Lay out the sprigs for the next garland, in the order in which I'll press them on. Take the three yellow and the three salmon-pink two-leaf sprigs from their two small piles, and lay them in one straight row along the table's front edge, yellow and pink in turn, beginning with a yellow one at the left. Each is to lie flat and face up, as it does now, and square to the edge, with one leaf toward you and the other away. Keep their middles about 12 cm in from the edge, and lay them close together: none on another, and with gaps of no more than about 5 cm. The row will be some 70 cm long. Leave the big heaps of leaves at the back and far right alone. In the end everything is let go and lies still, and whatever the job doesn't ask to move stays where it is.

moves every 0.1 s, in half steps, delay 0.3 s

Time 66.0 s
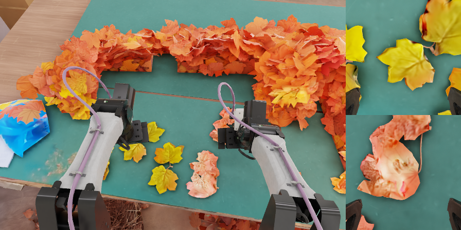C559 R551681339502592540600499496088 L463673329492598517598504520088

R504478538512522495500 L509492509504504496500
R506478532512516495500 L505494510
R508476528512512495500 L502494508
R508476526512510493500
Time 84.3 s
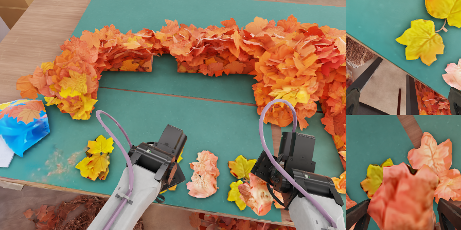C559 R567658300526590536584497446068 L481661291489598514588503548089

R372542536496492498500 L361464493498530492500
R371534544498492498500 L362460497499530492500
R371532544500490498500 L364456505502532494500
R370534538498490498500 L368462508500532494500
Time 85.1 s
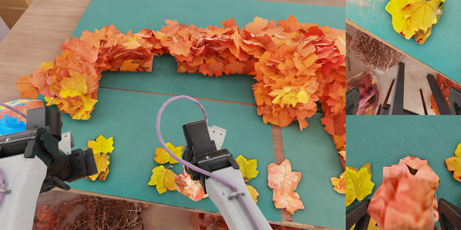C559 R519665313515590541594500467068 L428651293491599510592504540089

R374546528492486495500 L464484502502520494500
R373548526492486493500 L482488503504516494500
R381552521492486493500 L496490502504514494500
R387554517492486493500 L496490506506512494500
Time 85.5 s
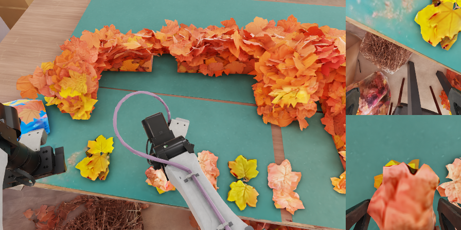C559 R495668320508590543598502478068 L414649293492599507594505533089

R410568510489490491500 L495492508506510494500
R430578504489492491500 L495492508506508494500
R466598494489496489500 L499494508506506494500
R489612489489500489500 L504494508508506494500
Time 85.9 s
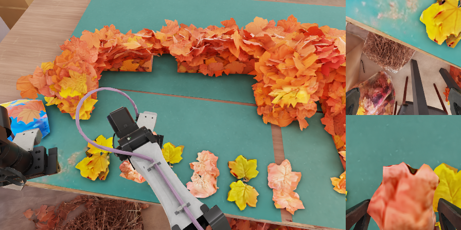C559 R473671327502589545599503488068 L411648293493600506595505530089

R503604488491502491500 L508494507508506494500
R505598492494502492500 L509494509508506496500
R505588492496502494500 L507494510508504496500
R504580494496502494500 L507494510508504496500
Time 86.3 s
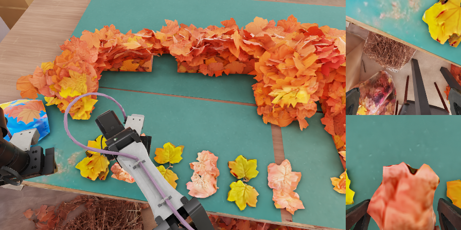C559 R468681327503591542600501491068 L410648293494600506596504529089

R504566494496502494516 L506494508508504496500
R504556494496502494516 L504494506506502498500
R505550492496502494510 L500494506
R505546490496502494500 L500494504
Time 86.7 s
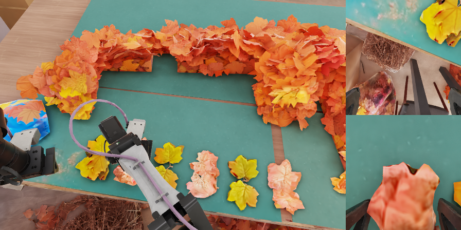C559 R468686327503591542600501491074 L411648293496600507596502528089

R507548488496502494500 L498494502
R509548487494502492500 L498494502
R509544487494502492500 L498494500
R505528492496502494500 L500494500
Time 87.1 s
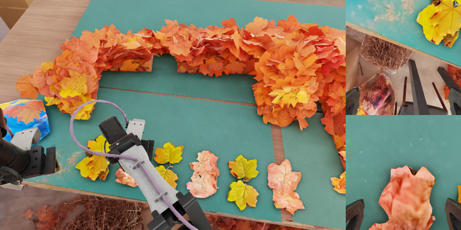C559 R467687328503590543600501491083 L411648294497600508596501527089

R502510496 L500494498
L500496498
L500496498
R502496500 L500496498
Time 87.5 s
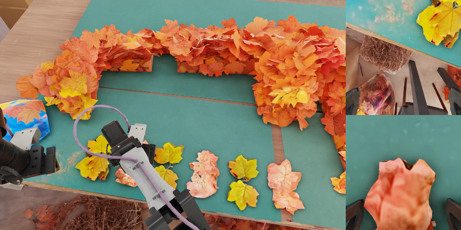C559 R468693326506592540599498490083 L411648294497600508596501527089

hold
hold
hold
hold
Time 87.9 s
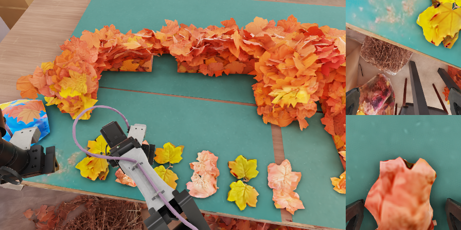C559 R468693326506591540599498490083 L411648294496600509596501527089

R500496502
R498496502
R498496504
R492476501
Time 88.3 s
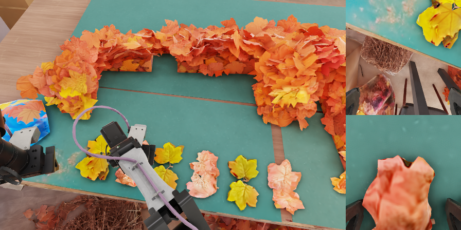C559 R469693326507592539599497490083 L411648294496600509596501527089

R486456497
R488426493
R493406486
R536396470494498498500
R577386455490498499500
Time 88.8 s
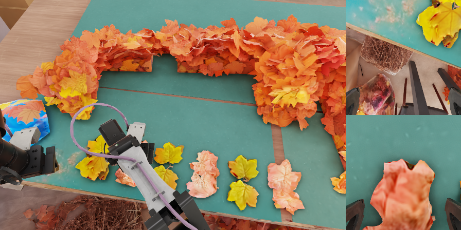C559 R467687327506591540599498490083 L411648294497600509596501527089

R622392438484498499500
R648398439482496503500
R664416438478496505500
R662436434476492505500
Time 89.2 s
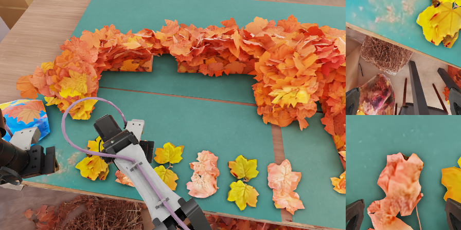C559 R473675320508593536599496490083 L411648294497600509596501527089

R654446426474488506500
R647448421474486506500
R647446417474484506500
R649444414474484506500
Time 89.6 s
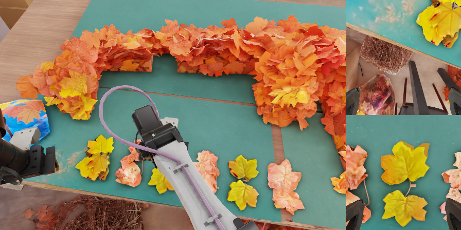C559 R501663312508596525599495487083 L411648294497600509596501527089

R649446412472484506500
R647450409472482506500
R644452405470482506500
R642450403470480508500
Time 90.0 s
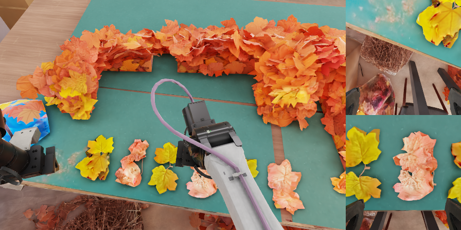C559 R527655303507599515599495488083 L411648294497600509596501527089

R640446405474480508500
R637440409478480507500
R623442414488480503500
R611446419496480500500
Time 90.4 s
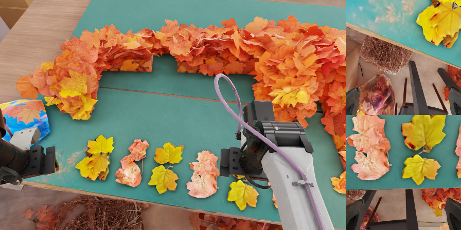C559 R555649293506600502599494490083 L411648294497600509596501527089

R590454430500480496500
R578454441505482492500
R556460458505484492500
R540466467504486494500
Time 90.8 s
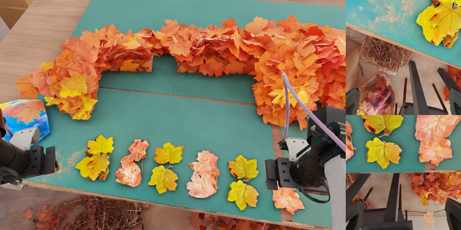C559 R576643283506600497599493492083 L411648294497600509596501527089

R525474476504490496500
R515478481502492498500
R509482481502494500500
R509480481
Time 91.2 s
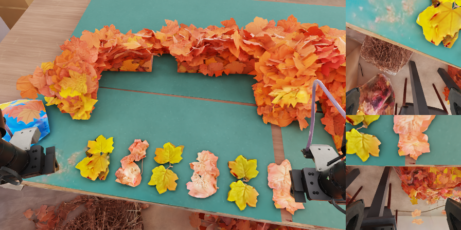C559 R586639278512599499599488497083 L411648294497600509596501527089

R505484484
R501486486
R495488488
R495488488
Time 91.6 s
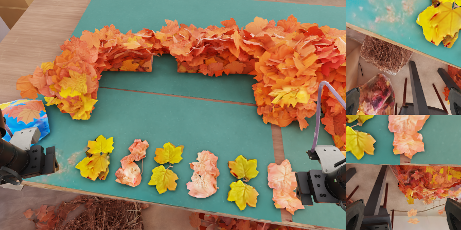C559 R588638277512599499599488498083 L411648294497600509596501527089

R493488488
R493488490
R494488492
R496494494
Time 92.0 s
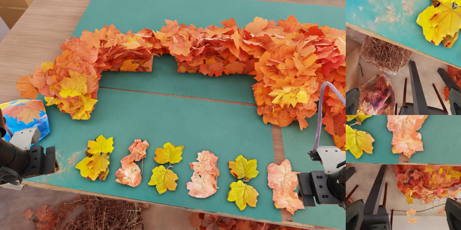C559 R588638277512599499599488499083 L411648294497600509596501527089

hold
hold
R498502502
hold
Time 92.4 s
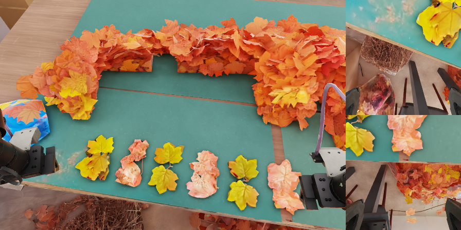C559 R587636276512599500599488499083 L411648294497600509596501527089

hold
hold
hold
hold
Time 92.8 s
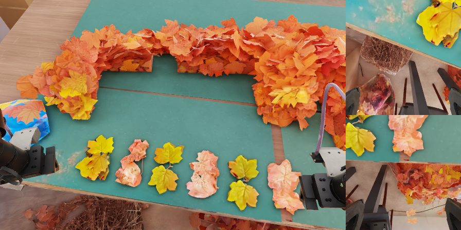C559 R587636276512599500599488499083 L411648294497600509596501527089

hold
hold
hold
hold
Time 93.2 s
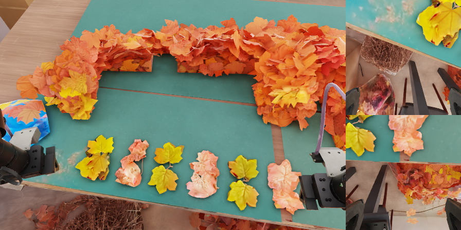C559 R587636276512599500599488499083 L411648294497600509596501527089

hold
hold
hold
hold
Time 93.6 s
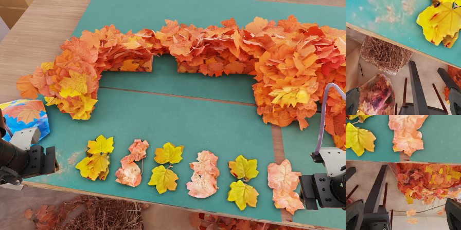C559 R587636276512599500599488499083 L411648294497600509596501527089

done
